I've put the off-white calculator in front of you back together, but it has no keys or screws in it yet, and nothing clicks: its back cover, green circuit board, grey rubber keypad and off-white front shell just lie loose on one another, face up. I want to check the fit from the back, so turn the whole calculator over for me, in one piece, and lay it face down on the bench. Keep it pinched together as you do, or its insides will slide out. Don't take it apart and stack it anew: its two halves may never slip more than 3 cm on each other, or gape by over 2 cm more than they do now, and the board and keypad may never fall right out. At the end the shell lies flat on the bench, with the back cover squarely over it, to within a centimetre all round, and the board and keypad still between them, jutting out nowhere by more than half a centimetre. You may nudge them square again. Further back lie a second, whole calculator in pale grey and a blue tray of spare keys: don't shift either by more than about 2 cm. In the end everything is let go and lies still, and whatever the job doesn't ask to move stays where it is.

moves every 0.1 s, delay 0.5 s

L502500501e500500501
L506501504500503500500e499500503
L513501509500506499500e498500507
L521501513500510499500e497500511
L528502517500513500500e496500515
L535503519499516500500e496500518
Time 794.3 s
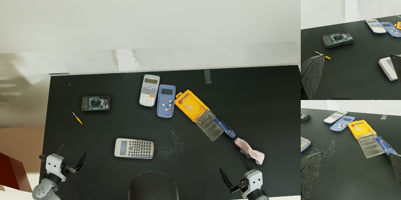C565 R573723291460527588592509539083e561726222 L437724307537526589593496463082e445732237

L541504520499519501500e496499521
L546505519498521502500e496498523
L550507517497523503500e496497524
L554508514497524505500e496495526
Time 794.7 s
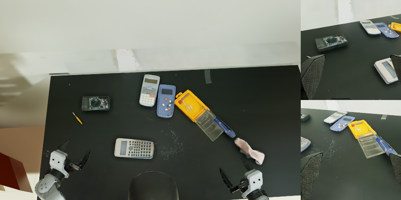C565 R573723291460527588592509539083e561726222 L443724311547524585588494453082e445732241

L556509510497525506500e497494527
L556511506496525508500e498493527
L554514502496525511500e498491528
L551517497496525513500e498489527
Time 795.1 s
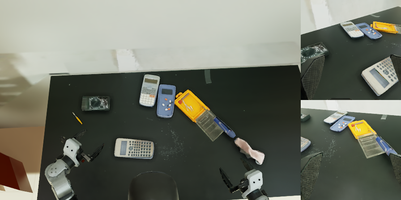C565 R573723291460527588592509539083e561726222 L458725318565526572575495434082e444732248

L546520493496524514500e498488526
L540522491496523515500e499487525
L533523490496521517500e500486524
L526525489496519518500e500485523
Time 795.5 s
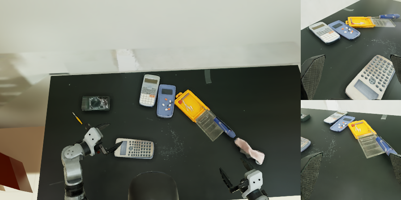C565 R573723291460527588592509539083e561726222 L475727321579533552555498417082e443730257

L519526488497517518500e500485520
L512526489497515518500e500486518
L506524491498513518500e501486516
L501521493499511517500e501486515
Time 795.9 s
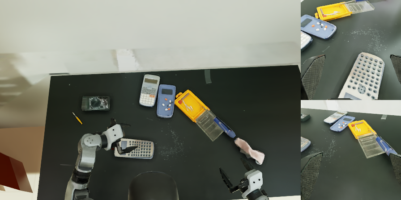C565 R573723291460527588592509539083e561726222 L491733318583549526529501404082e442725266

L498519495499509515500e501488512
L496515497500508513500e501489510
L495512499500506511500e501491509
L495508501501504508500e500492506
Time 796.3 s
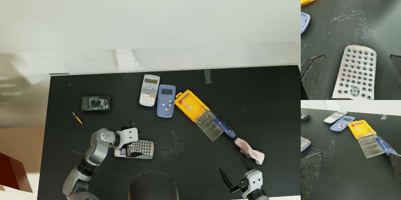C565 R573723291460527588592509539083e561726222 L497743313572569505506501400082e442720273

L497503502501502505500e500495504
L498499504e500497503
L500495506
L500494507
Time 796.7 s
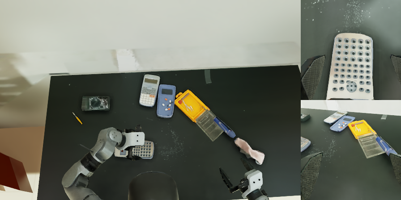C565 R573723291460527588592509539083e561726222 L496750311560580496495499400082e442716276

L500494507503499500500
L500495506503499500500
L500495505
L501496504
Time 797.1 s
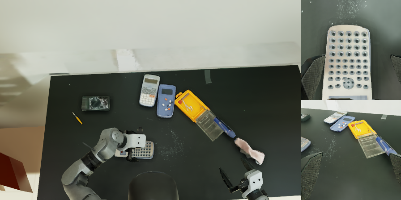C565 R573723291460527588592509539083e561726222 L495752309556583493493497400082e442715277

L501497502
hold
hold
hold
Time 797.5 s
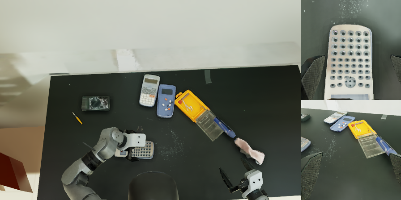C565 R573723291460527588592509539083e561726222 L495752310556583495494498400082e442715278

hold
L501508502500501499500
L501516504
L500515503
L498516501499501501500
L499516500
L499513499
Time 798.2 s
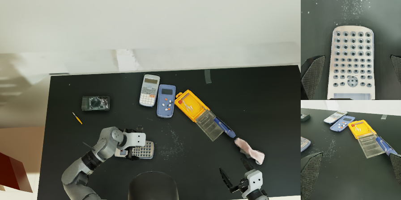C565 R573723291460527588592509539083e561726222 L495751311556583496494499400082e442715278

L499512498
L499512498
L499512498
L500511498
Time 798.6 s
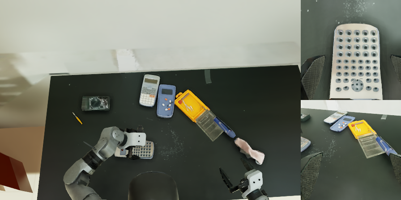C565 R573723291460527588592509539083e561726222 L496755312557582496492500400082e443716278

L499511498
L500512498
L499510498
L500509498
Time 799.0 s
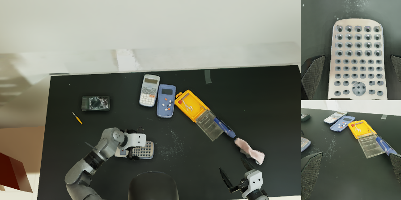C565 R573723291460527588592509539083e561726222 L496759313556583495492500400082e444718277

L499506497
L500505497
L499504497
L499503498
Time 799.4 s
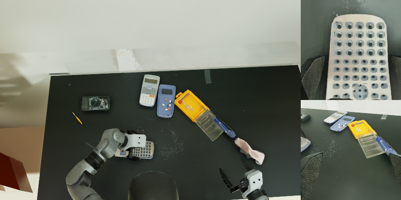C565 R573723291460527588592509539083e561726222 L496761313556583496492500400082e444719277

L499503498
L499503497
L500503498
L500502499
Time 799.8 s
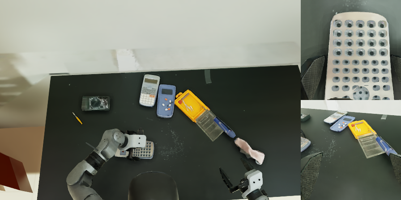C565 R573723291460527588592509539083e561726222 L496762313556583496492500400082e445719277

hold
hold
hold
L501500500500500500460
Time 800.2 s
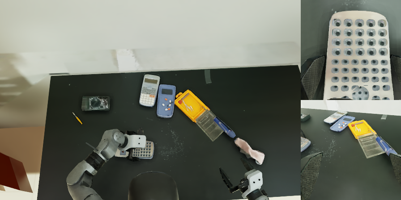C565 R573723291460527588592509539083e561726222 L495763312556583495492499400082e445719277

L501500499500500500460
L500500499500500500460
L500500499500500500460
L500499499500500500460
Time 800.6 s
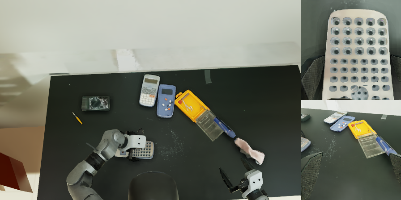C565 R573723291460527588592509539083e561726222 L495763312556583495492499400082e445719277

hold
hold
L500496501
L500493501
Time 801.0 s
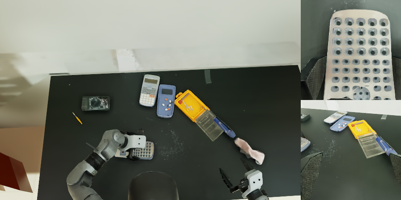C565 R573723291460527588592509539083e561726222 L495763312556583495492499400076e445719277

L500484501
L501475501
L507469496501505499490
L512469490500511499490
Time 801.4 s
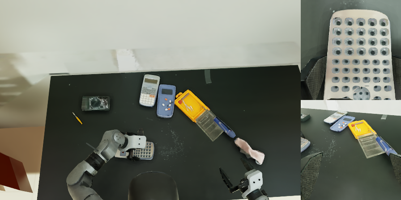C565 R573723291460527588592509539083e561726222 L495763312556583495492499400076e444719277

L516471485500515499490
L517474482499516499490
L518476480499517499490
L519476480499518499490e505482515
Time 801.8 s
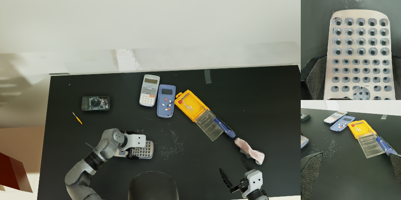C565 R573723291460527588592509539083e561726222 L495757312555583495491500400076e444717278

L513484486499512500490e503485511
L506494491498506500490
L502500496
hold
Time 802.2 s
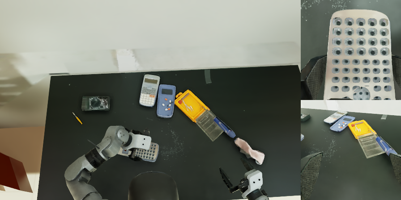C565 R573723291460527588592509539083e561726222 L500749307554583487476500403076e444713281

hold
L501498500
hold
hold
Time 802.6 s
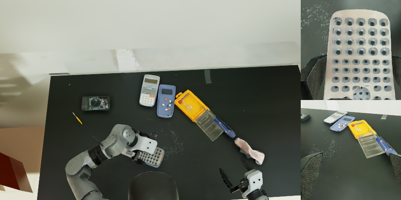C565 R573723291460527588592509539083e561726222 L504744303551583478463499407076e446709284

hold
hold
R498500501500500501500e500500500
R494501504500498505500e501500501
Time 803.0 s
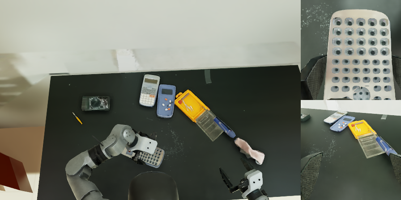C565 R573723291460527588592509539083e561726222 L504744303552583478463499407076e446709284

R487502509501496511500e502500502
R479503513501494518500e503500503
R472504516499493523500e503501504
R466505517497492528500e504501505
R461508516494491532500e504501506
R457510514491491535500e504501506
R454513511487490536500e504501506
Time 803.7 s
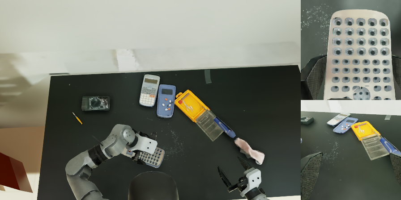C565 R570724294455522587589518541083e562726223 L504744303552583478463499407076e446709284

R451514508483489536500e504501507
R450516503479489535500e504501507
R449517498476489534500e503501506
R450518492474488531500e503501505
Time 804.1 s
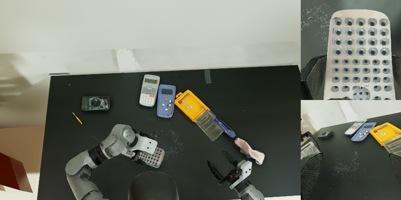C565 R560727299444511582577545546083e563726224 L504744303552583478463499407076e446709284

R452516489474488528500e502501505
R455514485474488524500e502501505
R460511484477489521500e501501504
R467508484480490517500e501501503
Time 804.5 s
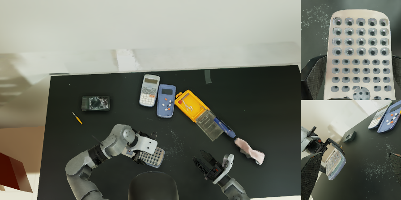C565 R544733301433502574547579539083e564726226 L504744303552583478463499407076e446709284

R474506487485492513500e501501503
R483502490490494509500e501500502
R490499495495497505500e501500501
R495497498498498503500
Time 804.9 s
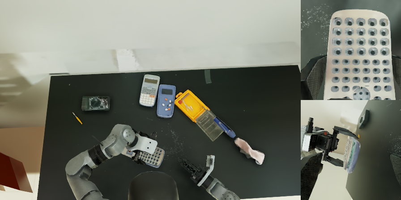C565 R528740297423502564513598513083e565726227 L504744303552583478463499407076e446709284

R497497499
R497497500
R497497500
R497496500
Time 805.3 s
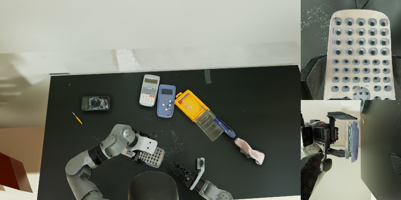C565 R522742294419502559502600499083e566726228 L504744303552583478463499407076e446709284

R498497500
R499498500
R499498500
hold
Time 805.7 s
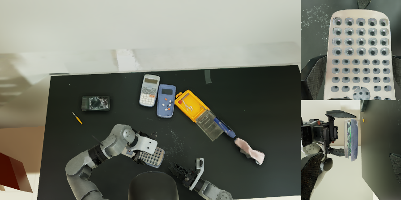C565 R521742294418502558502600498083e566726228 L504744303552583478463499407076e446709284

hold
hold
hold
R487500507500500500483
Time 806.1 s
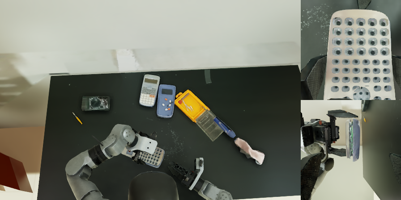C565 R521742294418502558501600498083e566726228 L504744303552583478463499407076e446709284

R474500514500500500483
R476499512500501501490
R478501512500500500486
R477502514500500499487 Le497492502
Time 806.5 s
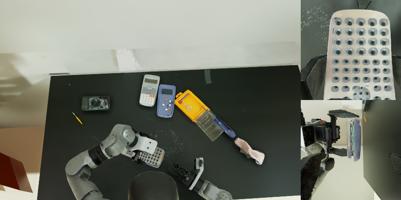C565 R521742294418501558500600499083e565727229 L504744303552583478463499407076e446709284

R478501514500500499484e479514511 Le497491502
R484505509498500499490e480511507 L500502499
R492505504499500499490 L501503498
R495505502499499498494
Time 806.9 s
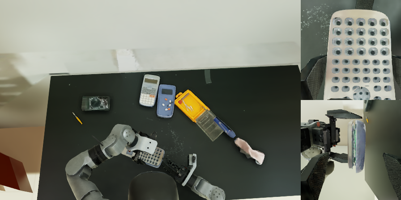C565 R513741298418500558500600499062e561731232 L504744303552583478463499407076e445709284

R497503501500500498493
R498502501500500499495
R498501500
R498501500
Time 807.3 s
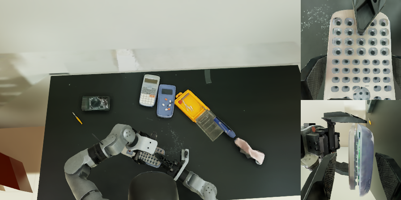C565 R508740302419499558499600499046e556734235 L504743303552583478462499407076e445707285

hold
R498501500
R499501499500499500462
R499501499500499500462
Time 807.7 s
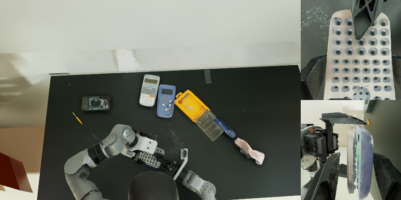C565 R507741303419501558500600499038e555734235 L504744302552583478463499407076e445707285

R499499500500500500476
R499498500500500501480
R500498500500500501480
R500498500500500501480
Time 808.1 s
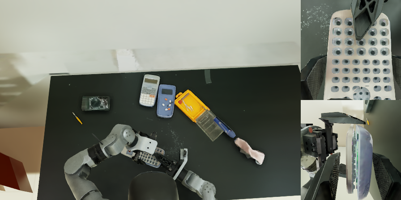C565 R507742303419501558501600499025e555734235 L504744303552583478462499407076e445707285

hold
hold
L500500500501500500514
L500500500501500500508
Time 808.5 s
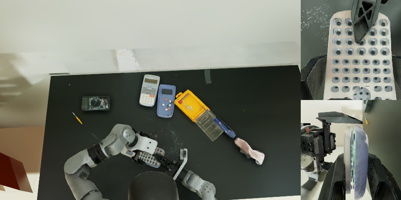C565 R507742303418502558501600498021e555734235 L504744303552582478462499407076e445707285

L501500500501500500506
hold
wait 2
L495486501
L491472503
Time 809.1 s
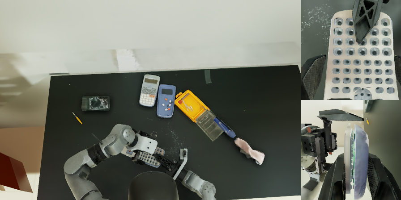C565 R507741303419501558500600498021e555734235 L504743303552583479463500407081e445707285

L491473504
Re492502500 L491474502e492478500
Re491503500 L488473503e491476499
R500502500510500492490 L481475504498493495500
R501503499519500484490 L479483504498487490500
R500500500537500474490 L474488507499482487500
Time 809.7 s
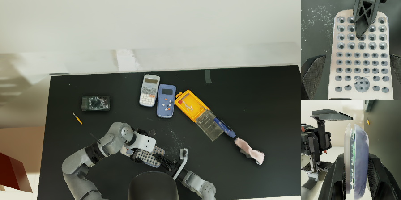C565 R507741303419501558500600498021e555735235 L502737304551584480463501407081e443703285

R500501500548500467490 L475490508501482486500
R499501500555500462490 L474492509502482486500
R499500500557500460490 L474492509503482486500
R498499500559500460490 L474491510503482486500e484491469
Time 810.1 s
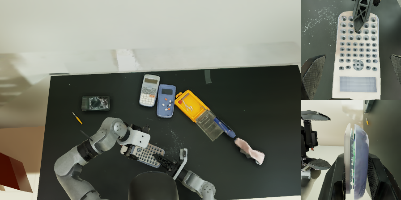C565 R507741303418501558507599509021e554735235 L495731306555582483470500404081e438698281

R498498500559499460490 L473491512503481486500e487489471
R498500499559499460490 L472492512503481486500
R498501498558500460490 L472493512503481485500
R498500499558500460490 L470491513504480486500
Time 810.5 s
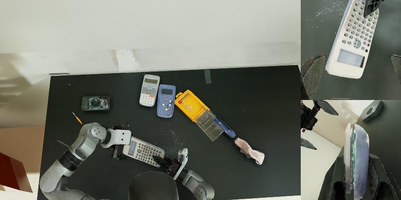C565 R507742303419501558544567560021e555734233 L484730308568573497493502400081e430698270

R499500499558500460490 L470490514504480486500
R500500499558500460490 L469490514504480486500
R500501499558500461490 L468490515504480486500
R500502499558500461490 L477491512503486491500
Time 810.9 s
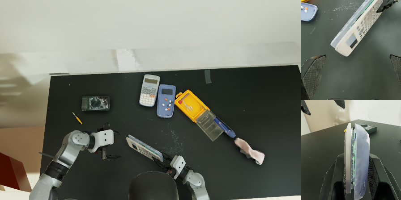C565 R507741303418500557557489581021e556733232 L474730310577563513515502401081e426695260

R500503500557500461490 L488491509503492496500
R500512503532499469490 L495494505502497499500
R500519506508499479490 L496496503
R500515507496501490490 L496497502
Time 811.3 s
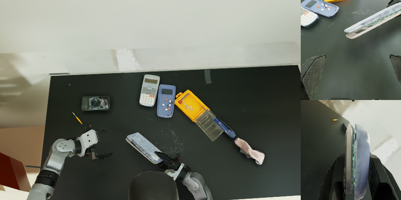C565 R506741302418501557532418547021e556734234 L464730313580551532538498407081e424693255

R500514507494502494490 L497497502
R500512506493502496490 L497498502
R500511507493502496490 L498499501
R500508506494502497490
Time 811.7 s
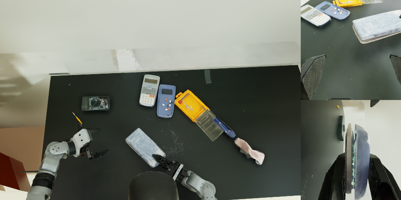C565 R505745302417509555494400508021e556734236 L462729315580547537542499409081e424692254

R500507505497502499490
R500505503498502502490
R500505503500502502490
R500505503
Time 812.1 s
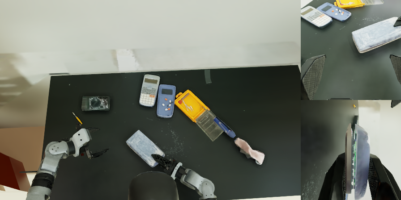C565 R505750303418520554485402514021e556735237 L462728315580547538543499410081e424692253

R500505504
R500504504500502502490
R501502504
R501501503
